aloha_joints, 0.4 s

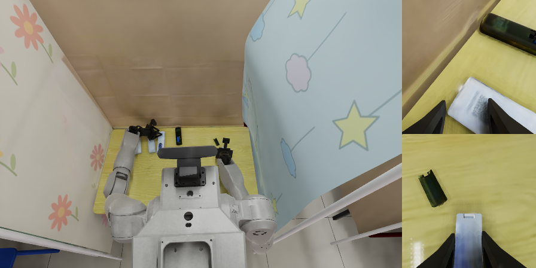R joints 9 -12 14 107 -39 -43 -38, 539 -182 39, 70 -7 -71, -16 -98 -6, 27. L joints 29 29 -23 -54 4 10 61, 711 262 22, 35 -70 -63, -86 -50 8, 42. Camera -174 -44 1372, 54 1 -84, -3 -100 -3
[0.509, 0.499, -0.409, -0.936, 0.077, 0.174, 1.065, 0.47, 0.150, -0.212, 0.246, 1.864, -0.676, -0.746, -0.664, 0.30]

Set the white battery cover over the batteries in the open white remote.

[0.509, 0.500, -0.414, -0.933, 0.076, 0.175, 1.073, 0.45, 0.140, -0.237, 0.259, 1.875, -0.695, -0.729, -0.670, 0.27]
